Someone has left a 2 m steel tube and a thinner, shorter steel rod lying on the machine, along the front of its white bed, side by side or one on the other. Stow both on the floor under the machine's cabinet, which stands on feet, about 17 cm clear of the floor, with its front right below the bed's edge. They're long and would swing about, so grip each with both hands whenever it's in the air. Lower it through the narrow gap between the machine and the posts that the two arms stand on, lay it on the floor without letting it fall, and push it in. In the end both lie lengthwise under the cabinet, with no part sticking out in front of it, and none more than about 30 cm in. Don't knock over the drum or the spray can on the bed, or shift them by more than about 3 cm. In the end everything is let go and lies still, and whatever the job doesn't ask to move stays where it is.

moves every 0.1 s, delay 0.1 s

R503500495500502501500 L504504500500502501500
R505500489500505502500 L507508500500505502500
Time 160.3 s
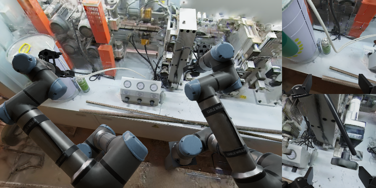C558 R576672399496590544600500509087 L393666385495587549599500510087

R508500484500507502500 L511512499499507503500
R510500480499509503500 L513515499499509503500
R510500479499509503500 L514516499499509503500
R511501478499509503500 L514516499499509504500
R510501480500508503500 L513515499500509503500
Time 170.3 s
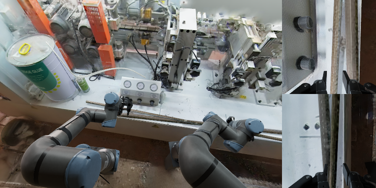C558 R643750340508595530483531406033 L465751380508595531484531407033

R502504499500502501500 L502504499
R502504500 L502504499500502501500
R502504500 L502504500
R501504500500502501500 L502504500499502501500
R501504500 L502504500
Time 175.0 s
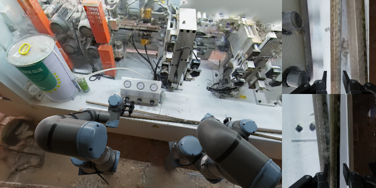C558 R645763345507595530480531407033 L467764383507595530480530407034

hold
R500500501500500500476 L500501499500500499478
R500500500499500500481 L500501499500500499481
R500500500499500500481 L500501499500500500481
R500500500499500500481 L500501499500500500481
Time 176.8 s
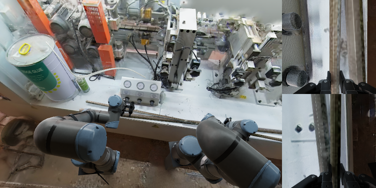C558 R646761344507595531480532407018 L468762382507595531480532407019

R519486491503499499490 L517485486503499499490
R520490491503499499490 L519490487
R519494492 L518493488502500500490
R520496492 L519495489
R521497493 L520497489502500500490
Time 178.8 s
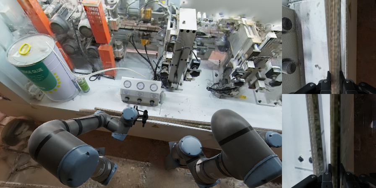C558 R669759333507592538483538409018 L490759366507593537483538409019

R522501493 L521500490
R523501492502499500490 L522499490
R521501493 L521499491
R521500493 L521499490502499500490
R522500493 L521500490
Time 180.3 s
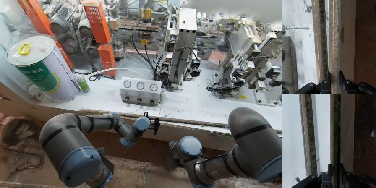C558 R688761325507591541485542410018 L508761356507591541485542410019

R521505492502499500490 L520504489
R521505492 L520505489
R520505492502499499490 L519505490503500499490
R517508492503500499490 L517508490503500499490
R515511492503500499490 L514511490503500499490
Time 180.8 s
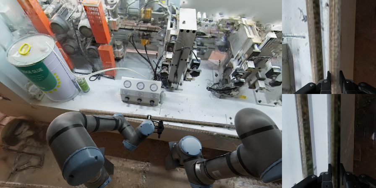C558 R693763323506590543485543411018 L514763352506590543485543411019

R513514492504500499490 L513514490504500499490
R512516492504500499490 L511516490504500499490
R510514494503499499490 L509514492503500499490
R507516495503499499490 L506516493503500499490
R504517496503499499490 L504518494
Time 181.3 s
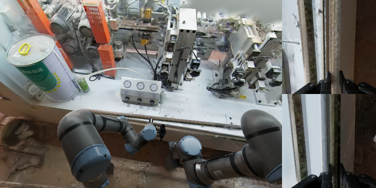C558 R697768320507589546486546413018 L517767349507588546486547413019

R503519496503500499490 L502520495503500499490
R502521496503500499490 L501522496503500499490
R501520496 L500520496
R500520497 L500521497
R500521498 L500521498
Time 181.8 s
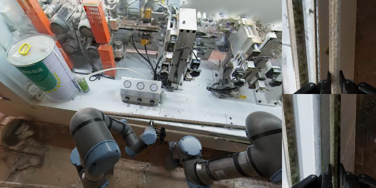C558 R697774319507587548486549414018 L517773347507587548486549414019

R500522499 L500522499
R500523499 L500523499
R501523500 L500524500
R501523500 L500524500
R501523500 L500524500
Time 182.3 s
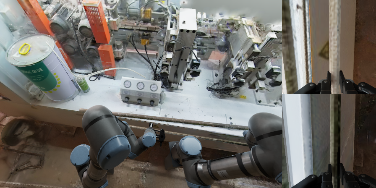C558 R697781318508587549486549414018 L517781347508587549486549414019

R501522500 L500522500
R501522500 L500522499
R501522500501500500490 L500523499501500500490
R501523500 L500523500
R501523500 L500524500
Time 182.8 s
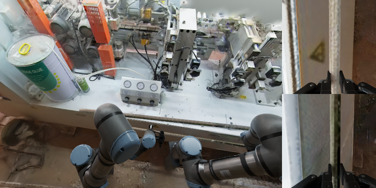C558 R697788318507587549486549414018 L517788347508587549486549414019

R501523500 L501524500
R502523500 L501524500
R502523500 L501524500
R502522500 L501522500
R502522500 L501522500
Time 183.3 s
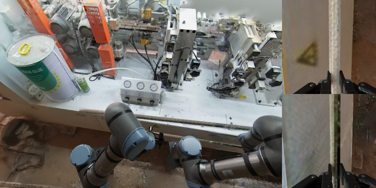C558 R697795318507587549486550414018 L517795346507587549486550414019

R502522500 L501522501
R502522500501500499490 L501523501501500499490
R502523500 L501524501
R502523500 L501524500
R502523500 L501524500
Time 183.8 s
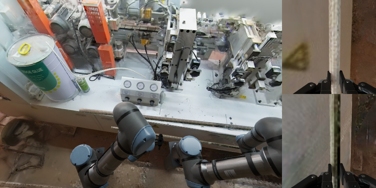C558 R697803318507587550486550415018 L517802346508587550486550415019

R502523500 L501524500
R502522500 L501522500
R502522500 L501522501
R502522500 L501522501
R502522500 L501523501
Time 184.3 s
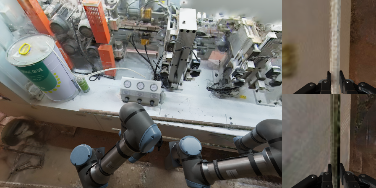C558 R696810318508586550486550415018 L517809346508586550486550415019

R502523500 L501524501
R502523500 L501524501
R502524500 L501524501
R502524500 L501524501
R502522500 L501522500
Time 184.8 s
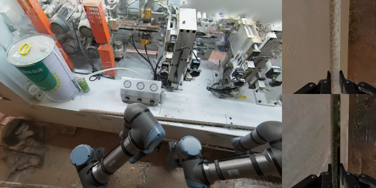C558 R696817317508586550486550415018 L517817346508586550486550415019

R502522501501500499490 L501522500501500500490
R502522501 L501523501
R502522501 L501523501
R502523501 L501524501
R502523500 L501524501
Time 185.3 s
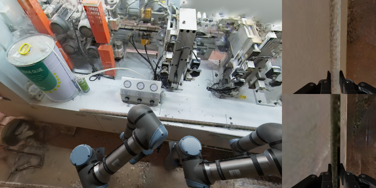C558 R696824317508586550486551415018 L517824346508586550486551415019

R502524500 L501524500
R502524500 L501524500
R502522501 L501523500
R502522501 L501523501
R502522501 L501523501
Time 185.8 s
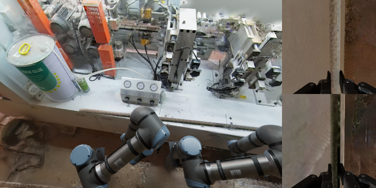C558 R696831317508586550486551415018 L517831346508586550486551415019

R502523501 L501523501
R502523501 L501524501
R502523501 L501524501
R502524501 L501524501
R502524501 L501524501
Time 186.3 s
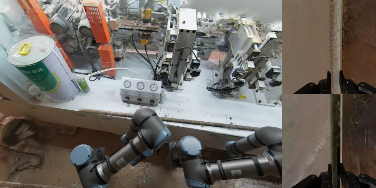C558 R696839317508586550486551415018 L517838346508586550486551415019

R502522501 L501523501
R502522501 L501523501
R502522501 L501523501
R502523501 L501524501
R502523501 L501524501
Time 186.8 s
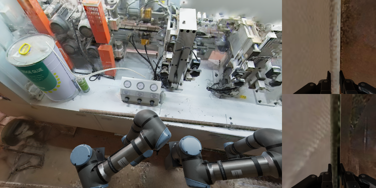C558 R696846317508586550486551415018 L517846346508586550486551415019

R502524501 L501524501
R502524501 L501524501
R502524501 L501524501
R502522501 L501523501
R502522501 L501523501
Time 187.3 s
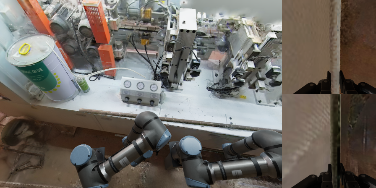C558 R696853317508586550486551415018 L517853346508586550486551415019

R502522501 L501523501
R502523501 L501524501
R502524501 L500524501
R502524501 L500524501
R502524501 L500524501
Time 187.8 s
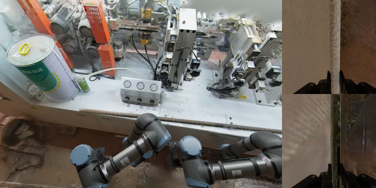C558 R696860317508586550486551415018 L517860346508586550486551415019

R502524501 L501524501
R502522501 L501523501
R502522501 L501523501
R502522501 L501523501
R502523501 L501524501
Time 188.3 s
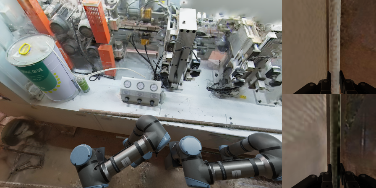C558 R696868317508586550486551415018 L517867346508586550486551415019

R502523501 L501524501
R502524501 L501524501
R502524501 L501524501
R502524501 L501524501
R502522501 L501523501
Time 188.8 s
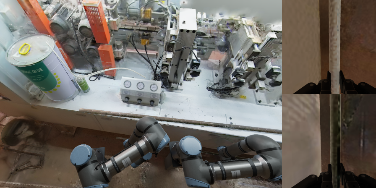C558 R696875317508586550486551415018 L517875346508586550486551415019

R502522501 L501523501
R502523501 L500523501
R502523501 L500524501
R502524501 L500524501
R502524501 L501525501
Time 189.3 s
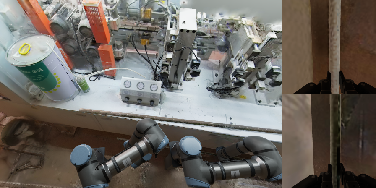C558 R696882317508586550486551415018 L517882346508586550486551415019

R502524501 L501525501
R502524501 L501525501
R502522501 L500523501
R502522501 L500523501
R502522501 L500523501
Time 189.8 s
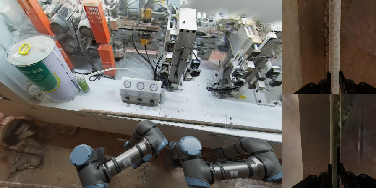C558 R696889317508586550486551415018 L517889346508586550486551415019

R502523501 L500524501
R502524501 L500524501
R502524501 L500525501
R502524501 L500525501
R502524501 L501525501
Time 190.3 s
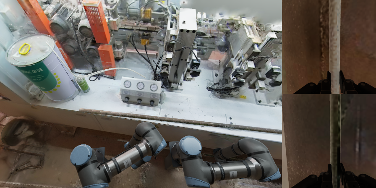C558 R696897317508586550486551415018 L517896346508586550486551415019

R502522501 L501523501
R502522501 L501523501
R502521501 L500522500
R502520501 L500521500
R502519501 L500519500
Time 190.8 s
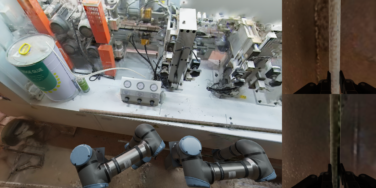C558 R696904317508586550486551415018 L517903346508586550486551415019

R502517501 L500518501
R502515501 L500516501
R502514501 L501514501
R502512501 L501513501
R502511501 L501512501
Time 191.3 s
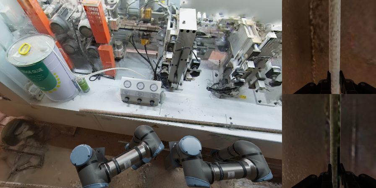C558 R696909317508586550486551415018 L517908346508586550486551415019

R502510501 L500511501
R502509501 L500510501
R502508501 L500509501
R502507501 L500508501
R502506501 L500507501
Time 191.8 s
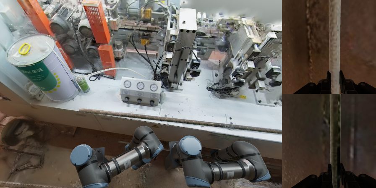C558 R696912317508586550486551415018 L517911346508586550486551415019

R502506501 L500506501
R502505501 L500505501
R502505501 L501505501
R502504501 L501505501
R502503501 L501504501
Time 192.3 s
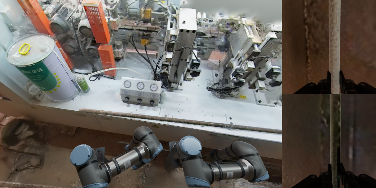C558 R696913317508586550486551415018 L517913346508586550486551415019

R502503501 L501503501
R502503501 L500503501
R502503501 L500503501
R502503501 L500504501
R502503501 L500504501
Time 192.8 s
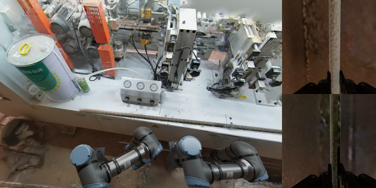C558 R696915317508586550486551415018 L517914346508586550486551415019

R502503501 L500504501
R502503501 L500504501
R502503501 L500504501
R502502501 L500502501
R502502501
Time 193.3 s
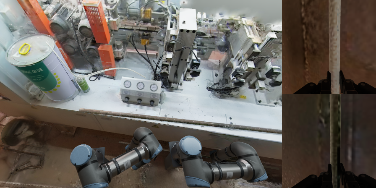C558 R696916317508586550486551415018 L517916346508586550486551415019

R502501501
hold
R502500501
R502499501
R502499501
R502499501
R502499501
R502500500 L500501500
R502501500 L500502500
R502501500 L500502500
R502502500 L500503500
R501502500 L500504500
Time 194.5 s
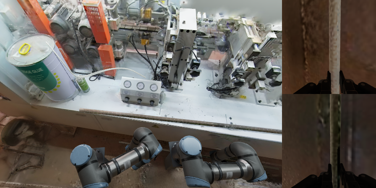C558 R697916317508586551486551415018 L517916346508586551486551415019

R501502500 L500504500
R501502500 L500504499
R501502500 L499503499
R501502500 L499503499
R501502500 L499503499
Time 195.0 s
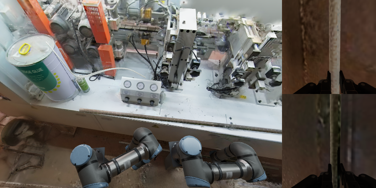C558 R697917317508586551486551415018 L517917346508586551486551415019

R501502500 L499503499
R501502500 L499503499
R501502500 L499503499
R501502500 L499503499
R501502500 L500503499
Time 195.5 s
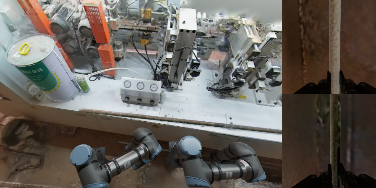C558 R697918317508586551486551415018 L517918346508586551486551415019

R501502500 L500502500
R501502500 L500502500
R501502500 L500502500
R501502500 L499503499
R500500500 L500500500
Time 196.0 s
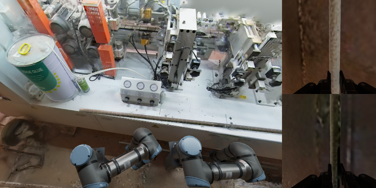C558 R697919318508586551486551415018 L517918346508586550486551415019

hold
hold
hold
R499496500500500500514 L500497501500500500514
R500494501500499500507 L500494501500499500507
R501493504501499500512 L501493504501499499512
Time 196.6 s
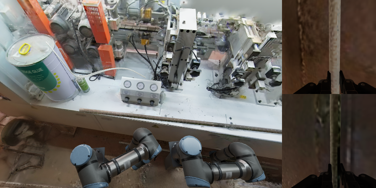C558 R696919317508586551486551415018 L517918346508586550486551415019

R502492507503499500512 L503493507502500499512
R503494512505500499511 L504494511505500499510
R503496515506500499500 L504496515506500499500
R504497517507500499500 L504497517508500499500
R503499519508500499500 L503499518508500499500
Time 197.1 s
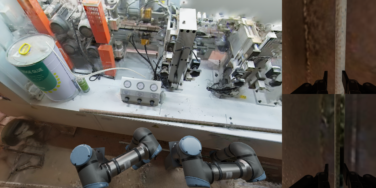C558 R697916320509584554487555417030 L518916349508584554487554417031

R502499520508500499500 L502499519508500499500
R502499520509500499500 L503500519508500498500
R502500521509500499500 L503500520508500498500
R502500521509500499500 L503500520509500498500
R502500521509500499500 L503499520509500499500
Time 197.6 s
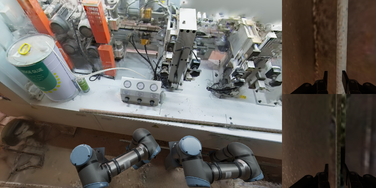C558 R698916326510579561488562422030 L519916355510579561488562422031

R502500521508500499500 L502499520509500499500
R502500520508500499500 L502499519509500499500
R501500520508500499500 L502499519509500499500
R501500520509500499500 L503500519508500499500
R501500521509500499500 L503500519508500499500
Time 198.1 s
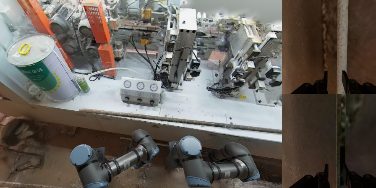C558 R699916332511573568489569428030 L519916361510573568488569428031

R502500521509500499500 L503500520508500499500
R502500521509499499500 L503500520509500498500
R502500521509499499500 L503499520509500498500
R502500520509499499500 L503499520509500498500
R501500520508500499500 L503499519509500499500
